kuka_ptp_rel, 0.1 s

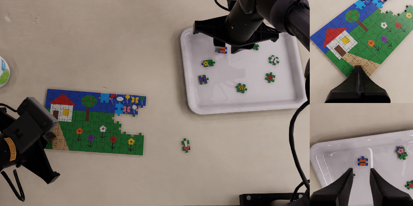R joints 15 119 -71 2 50 14, 355 -213 42, 0 1 -100, -4 -100 -1, 28. L joints -50 84 -8 2 -14 -2, 150 136 15, 33 -41 -85, -74 -67 3, 0. Camera -6 4 836, 28 -9 -96, 2 -100 9

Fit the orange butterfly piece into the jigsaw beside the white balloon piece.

R: PTP_REL {A1 0.00, A2 0.29, A3 0.19, A4 0.01, A5 -0.54, A6 -0.02}
L: PTP_REL {A1 -0.36, A2 0.01, A3 0.03, A4 -1.46, A5 -0.06, A6 1.15}
